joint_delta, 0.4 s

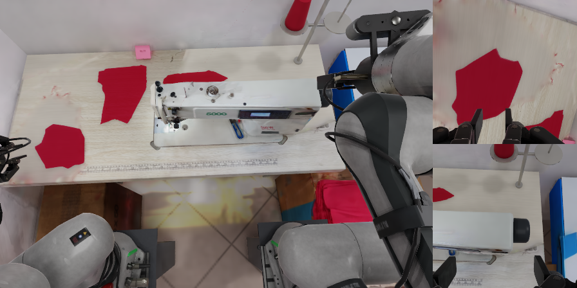R joints -1 -63 -9 -162 -7 127 -6, 353 -333 399, 48 -2 -88, 3 -100 4, 89. L joints 38 -17 9 -164 -60 154 3, 311 534 161, 51 -7 -86, 86 13 50, 30. Camera 47 -31 896, 33 -3 -94, -6 -100 1

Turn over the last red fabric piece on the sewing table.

done
